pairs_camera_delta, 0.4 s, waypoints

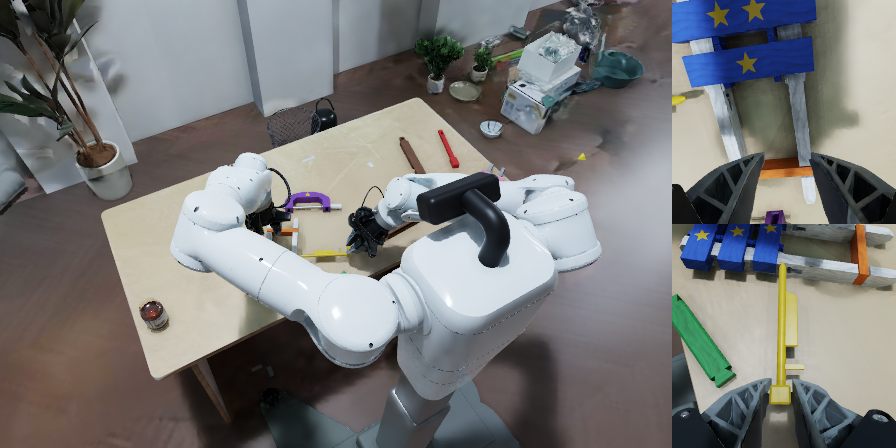R 42 65 1273, -55 50 67, -9 -83 55, 13. L -183 24 1281, 7 52 85, -99 -7 12, 31. Camera 1099, 0 -62 -78

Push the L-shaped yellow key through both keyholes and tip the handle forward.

R: position x=-10 y=+13 z=+12 rotation rx=-5.3 ry=+6.3 rz=+2.5 grip=-13 | L: position x=-12 y=+21 z=+26 rotation rx=+1.4 ry=-7.3 rz=-4.1 grip=+1
